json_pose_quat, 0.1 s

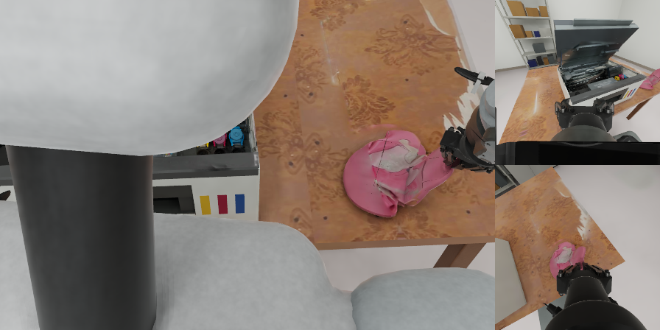R 468 -406 125, 33 2 -94, -34 -93 -13, 10. L 299 325 233, 79 -24 -56, -28 -96 2, 89. Camera -119 -109 1028, 52 5 -85, 9 -100 0
{"right": {"position": [0.468, -0.406, 0.125], "rotation": [0.038, -0.969, 0.180, -0.164], "gripper": 0.010}, "left": {"position": [0.299, 0.325, 0.233], "rotation": [0.072, 0.875, -0.119, 0.464], "gripper": 0.089}}

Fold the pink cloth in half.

{"right": {"position": [0.478, -0.375, 0.138], "rotation": [-0.034, -0.973, 0.160, -0.162], "gripper": 0.000}}
